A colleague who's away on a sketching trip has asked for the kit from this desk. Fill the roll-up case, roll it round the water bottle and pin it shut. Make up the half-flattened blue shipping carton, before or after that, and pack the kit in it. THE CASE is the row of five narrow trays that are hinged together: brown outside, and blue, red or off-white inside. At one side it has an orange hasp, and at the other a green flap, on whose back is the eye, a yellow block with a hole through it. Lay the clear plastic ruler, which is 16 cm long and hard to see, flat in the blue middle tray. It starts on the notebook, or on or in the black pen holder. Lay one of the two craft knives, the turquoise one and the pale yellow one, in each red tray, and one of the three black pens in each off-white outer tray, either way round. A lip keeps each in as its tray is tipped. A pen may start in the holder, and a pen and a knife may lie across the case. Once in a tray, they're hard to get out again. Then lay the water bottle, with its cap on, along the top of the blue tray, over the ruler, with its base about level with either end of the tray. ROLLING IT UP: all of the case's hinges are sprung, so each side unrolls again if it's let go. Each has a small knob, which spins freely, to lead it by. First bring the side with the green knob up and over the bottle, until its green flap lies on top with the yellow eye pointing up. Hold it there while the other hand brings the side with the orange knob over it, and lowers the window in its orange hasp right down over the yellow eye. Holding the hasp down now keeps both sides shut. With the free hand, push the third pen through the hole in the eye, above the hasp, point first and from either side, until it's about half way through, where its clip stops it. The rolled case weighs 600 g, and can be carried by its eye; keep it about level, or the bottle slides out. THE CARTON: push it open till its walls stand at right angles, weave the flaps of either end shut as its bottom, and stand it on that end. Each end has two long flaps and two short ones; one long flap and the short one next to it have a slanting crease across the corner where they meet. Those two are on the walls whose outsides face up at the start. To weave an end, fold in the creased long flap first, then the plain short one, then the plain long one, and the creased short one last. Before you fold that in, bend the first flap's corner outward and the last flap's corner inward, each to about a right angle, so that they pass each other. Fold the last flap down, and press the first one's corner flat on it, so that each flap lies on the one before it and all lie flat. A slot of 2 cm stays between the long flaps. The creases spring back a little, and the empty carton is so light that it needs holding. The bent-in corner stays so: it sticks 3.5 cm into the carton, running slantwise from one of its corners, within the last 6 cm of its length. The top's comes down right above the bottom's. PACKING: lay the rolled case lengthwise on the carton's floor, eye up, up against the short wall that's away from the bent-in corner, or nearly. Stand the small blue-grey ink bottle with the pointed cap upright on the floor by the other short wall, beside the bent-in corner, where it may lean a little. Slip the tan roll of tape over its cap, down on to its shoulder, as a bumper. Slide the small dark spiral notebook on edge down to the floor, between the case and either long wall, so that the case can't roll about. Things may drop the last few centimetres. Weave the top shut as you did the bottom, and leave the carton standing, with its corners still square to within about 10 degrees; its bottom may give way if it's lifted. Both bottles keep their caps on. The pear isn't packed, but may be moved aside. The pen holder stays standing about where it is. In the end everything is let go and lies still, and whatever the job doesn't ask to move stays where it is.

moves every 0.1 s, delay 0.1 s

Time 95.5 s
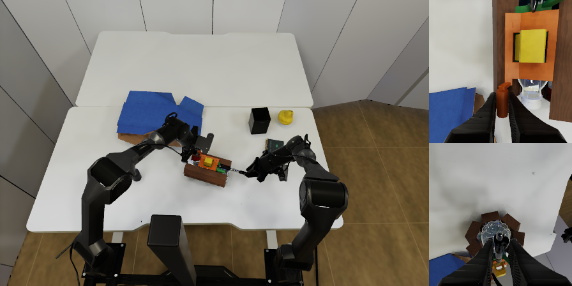C557 R534723359438579498470475408015 L486722382525595520471527408012

hold
R497500500
R494501500
R492501501
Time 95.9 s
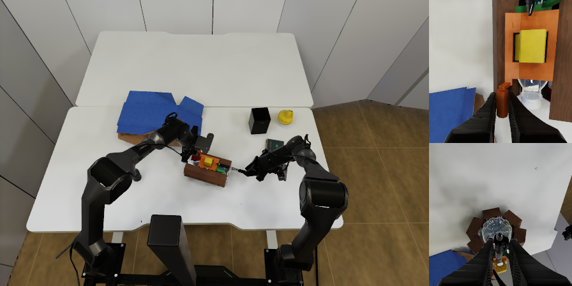C557 R533722360437578500471476408015 L486722382525595520471527408012

R491501502
R491501502
R491501503
R490501503
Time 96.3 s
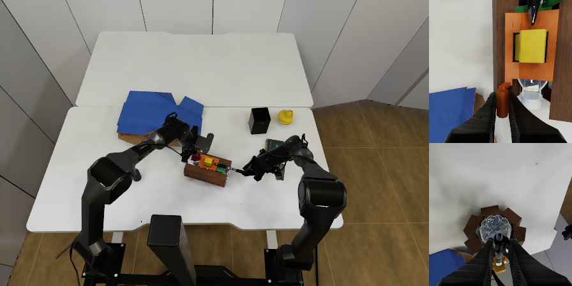C557 R531722360437578499471476407015 L486722382525595520471527408012

R490501504
R491500504
R491500504
R491500503
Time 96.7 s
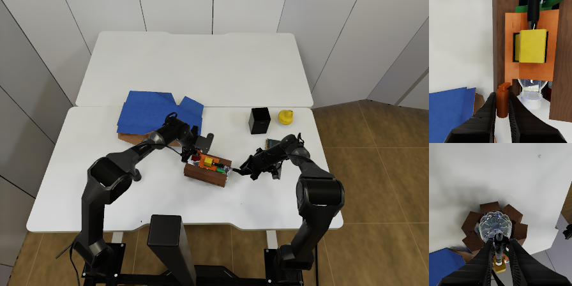C557 R528722361437578499471476407015 L486722382525595520471527408012

R490501503
R492501503
R493501503
R492501503
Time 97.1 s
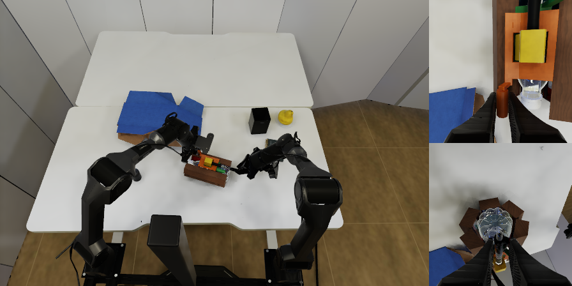C557 R525722362437578499471476407015 L486722382525595520471527408012

R491500503
R490500504
R491500504
R491501504
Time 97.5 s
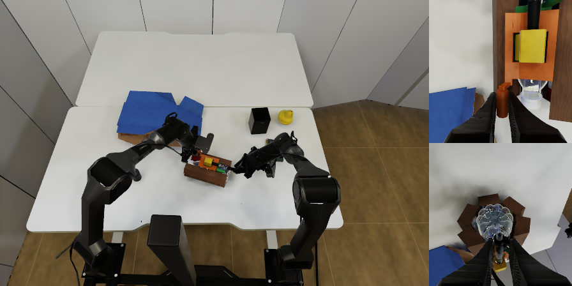C557 R522722362437578499471476407015 L486722382525595520471527408012

R491501503
R491501503
R490500503
R490501504
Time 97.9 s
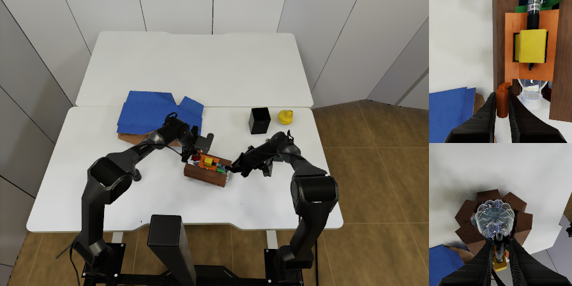C557 R520722363437578499471476407015 L486722382525595520471527408012

R490501504
R491501504
R493500503
R493500503
